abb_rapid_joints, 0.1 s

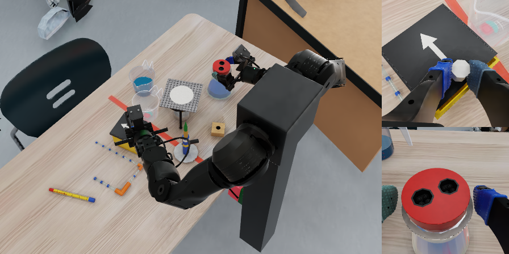R joints 3 50 -36 75 56 -4 21, 340 -294 124, 94 5 -34, 5 -100 0, 77. L joints -37 -26 57 58 -44 -3 15, 415 63 83, 65 -41 -64, -53 -85 0, 16. Camera -186 544 1206, 35 -44 -83, -78 -63 1
T_ROB_R: MoveAbsJ [2.6,49.6,-35.8,75.0,56.0,-4.2,20.6], vmax, fine, tool0;
T_ROB_R: g_MoveTo 77.1;
T_ROB_L: MoveAbsJ [-37.0,-25.7,56.8,58.1,-43.9,-3.3,14.6], vmax, fine, tool0;
T_ROB_L: g_MoveTo 16.0;

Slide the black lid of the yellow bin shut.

T_ROB_R: g_MoveTo 78.4;
T_ROB_L: MoveAbsJ [-36.5,-25.7,56.7,59.0,-43.6,-3.3,13.6], vmax, fine, tool0;
T_ROB_L: g_MoveTo 0.0;
